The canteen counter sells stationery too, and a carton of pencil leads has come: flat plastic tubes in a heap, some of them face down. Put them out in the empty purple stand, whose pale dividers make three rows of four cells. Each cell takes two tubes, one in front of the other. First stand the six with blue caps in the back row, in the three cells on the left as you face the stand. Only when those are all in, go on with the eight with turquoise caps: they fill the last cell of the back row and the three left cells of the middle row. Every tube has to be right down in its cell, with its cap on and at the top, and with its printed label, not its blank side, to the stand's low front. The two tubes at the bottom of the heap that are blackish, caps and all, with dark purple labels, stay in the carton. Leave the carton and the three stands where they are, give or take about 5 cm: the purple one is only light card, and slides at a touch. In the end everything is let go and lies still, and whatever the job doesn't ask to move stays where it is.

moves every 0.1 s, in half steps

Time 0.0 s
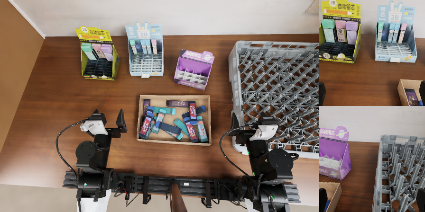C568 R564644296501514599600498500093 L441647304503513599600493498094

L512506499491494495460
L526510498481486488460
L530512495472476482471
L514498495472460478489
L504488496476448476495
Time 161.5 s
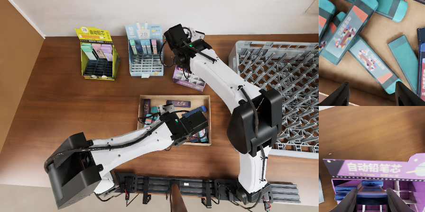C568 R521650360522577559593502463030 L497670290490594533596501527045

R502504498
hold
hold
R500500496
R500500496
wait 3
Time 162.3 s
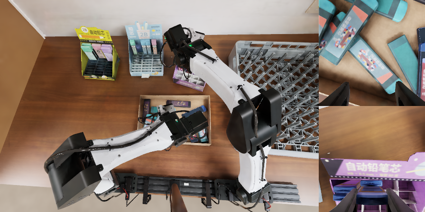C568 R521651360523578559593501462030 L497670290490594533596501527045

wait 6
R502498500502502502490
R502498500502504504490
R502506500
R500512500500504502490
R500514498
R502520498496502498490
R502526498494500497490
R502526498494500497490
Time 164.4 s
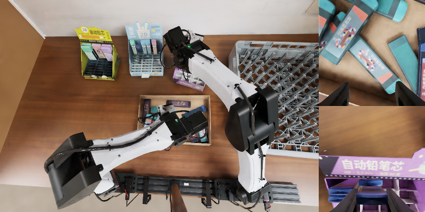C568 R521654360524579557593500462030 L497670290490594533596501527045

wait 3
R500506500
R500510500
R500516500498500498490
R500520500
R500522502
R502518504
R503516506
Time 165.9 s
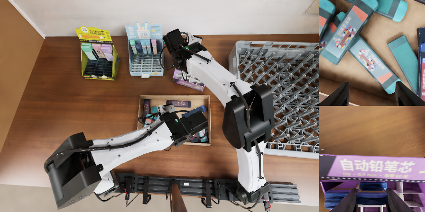C568 R521657361524579556592499462030 L497670290490594533596501527045

R504506502
R504506502
R504506500
R502508498
R502508498
R504508496
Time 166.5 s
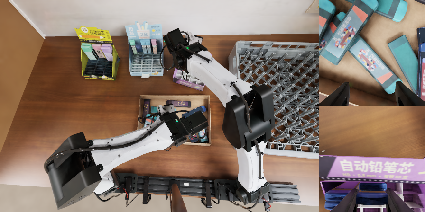C568 R521657362524579557592499462030 L497670290490594533596501527045

R504508496
R502506496
hold
hold
hold
R498500498498500500514 L504500500
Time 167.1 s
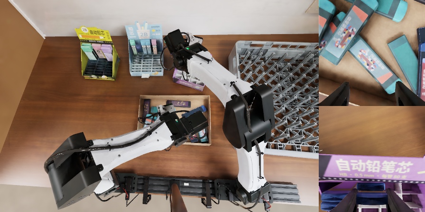C568 R521658362524579557592499462032 L497670290490594533596501527045

R500500498498500500514 L508500499
R498500498498500500510 L516500501
L520500500
R493484495 L524498500
R487466487502498502500 L526498500
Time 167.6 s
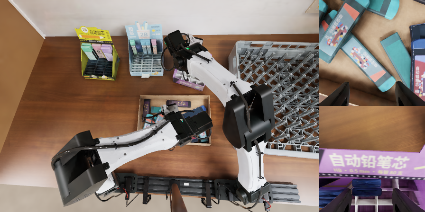C568 R522659360526580554592496462043 L501670290490594533597501526045

R486448481506502503500 L530498501
R482432474511504505500 L532498503
R492418457513502507517 L538498503
R507404447517502510517 L544498502
R542408450515502509508 L542498502
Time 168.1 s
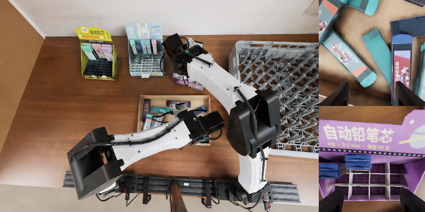C568 R523655352526581552593494463060 L509670290490594533597501525045

R565424464513502507500 L538500503
R574446473509500505500 L534500503
R584462476 L530500503
R572462477504498504500 L524500502
R556458477506496503500 L518500502
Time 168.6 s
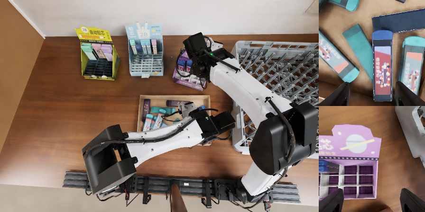C568 R538651347527581552592496460060 L516670291491594533597501526045

R542458480508494503500 L516500501
R527462486508494503500 L510500501
R523464488506496503500 L510500501
R521466488507496505500 L508500501
R521466488507498505500 L508502501
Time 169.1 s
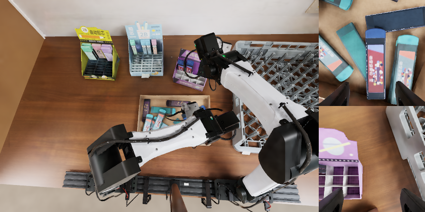C568 R543650345526581553592495461060 L518669291491594533597500526045

R519464488509498505500 L506502501
R517464490509498505500 L506502501
R517464490509498505500 L506502501
R517464490509498505500 L506502501
R513466491509498505500 L504502502
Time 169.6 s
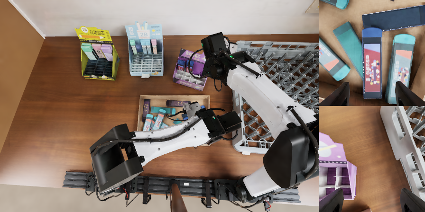C568 R548649344526581552592495461060 L519669291491594533597500526045

R507466493509498505500
R501468494509498505500
R499468494509498505500
R499468494509498505500
R501468494509498505500
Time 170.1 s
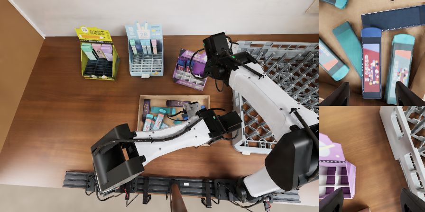C568 R548647343525581553592497462060 L520669291491594532596501526045

R502472498508498503500
R502484498
R500500498
R500506498
hold
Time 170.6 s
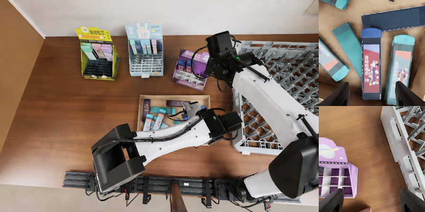C568 R548644343524579556593499462060 L520669291490594533596501527045

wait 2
L496508504500500500495
L495516511500500498495
L491530513
L487540513
L479544510496502504500
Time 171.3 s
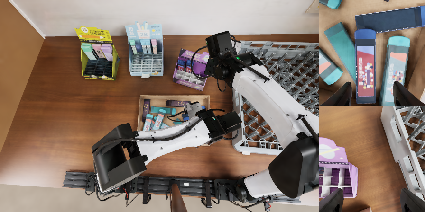C568 R548644343524579556593499462060 L521672292493594534596497527041

L479536508
L480530506
L482530506
L481532508496502502500
L479534508
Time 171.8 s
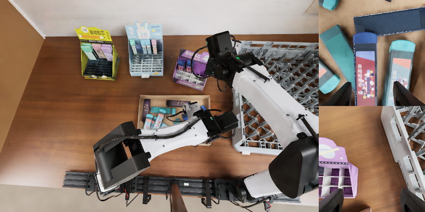C568 R548644343524579556593499462060 L521675293493594535596497527041

L478534506
L480530504
L482526502
L482520502
L484518501
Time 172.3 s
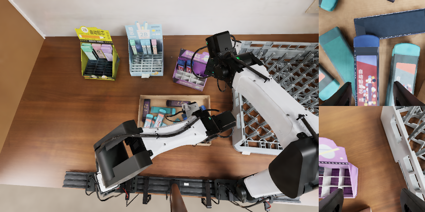C568 R548644343524579556593499462060 L520677294493594534596497527041

L484518499
L484518499
L488514499
L494506499
hold
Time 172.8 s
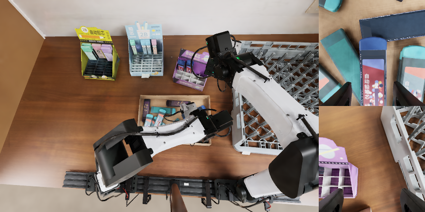C568 R548644343524579556593499462060 L518679294492594533597499526041

hold
hold
hold
hold
L500504504504496500500
L501508508506494499500
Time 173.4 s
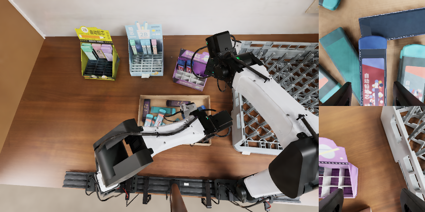C568 R548644343524579556593499462060 L518680294493594533597499526041

L499510508504494502500
L495514507504494504500
L497516506504494504500
L497510506504494504500
L496512504502496504500
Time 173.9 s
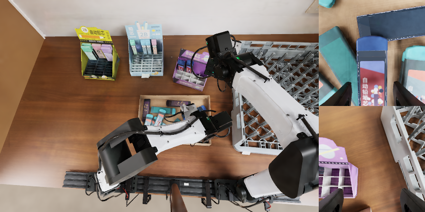C568 R548644343524579556593499462060 L518682294491594533596500526041

L498512504
L500510502502498502500
L498506502
L498502502
hold
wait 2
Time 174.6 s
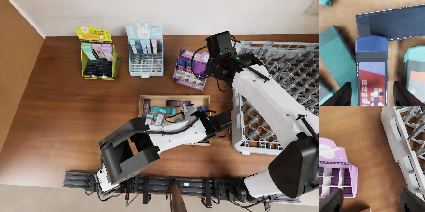C568 R548644343524579556593499462060 L518684294491594532596500526041

hold
hold
hold
hold
hold
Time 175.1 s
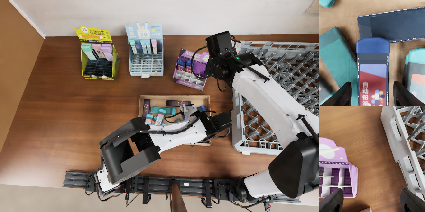C568 R548644343524579556593499462060 L518684295490594533596501527041

hold
hold
R487500493495502507500 L502498500500500500482
R475500486489502513500 L502498500500500500482
R466498477482504520500 L502498500500500500492
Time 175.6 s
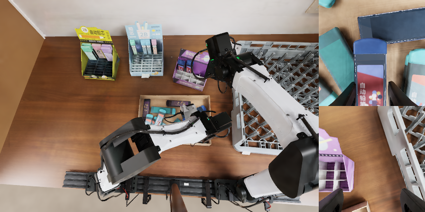C568 R549646339524583550592497461060 L518684295490594533596501528030

R454490480482502526500 L502498500500500498493
R444488479483502530500 L504480502500500498493
R442492475481502532500 L502462502500500498493
R437494474479502534500 L498438504
R435494472477504536500 L493420507503500492490
